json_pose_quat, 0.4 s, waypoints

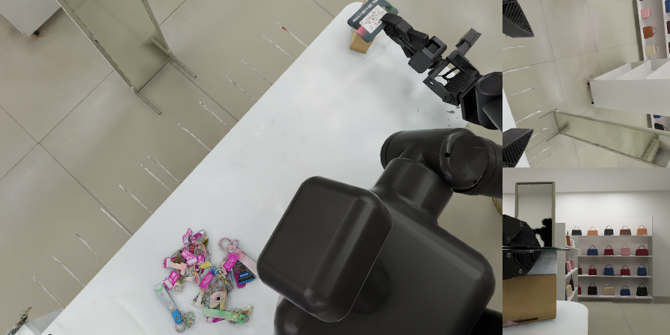R 193 -605 99, 99 -15 0, 1 1 -100, 3. L 374 438 252, 75 -31 -58, -39 -92 -1, 103. Camera 161 29 1007, 10 -13 -99, -81 -59 0
{"right": {"position": [0.193, -0.605, 0.099], "rotation": [0.464, -0.458, 0.537, -0.536], "gripper": 0.003}, "left": {"position": [0.374, 0.438, 0.252], "rotation": [0.086, 0.870, -0.183, 0.449], "gripper": 0.103}}

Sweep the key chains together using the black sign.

{"right": {"position": [0.194, -0.607, 0.097], "rotation": [0.458, -0.461, 0.537, -0.538], "gripper": 0.033}}
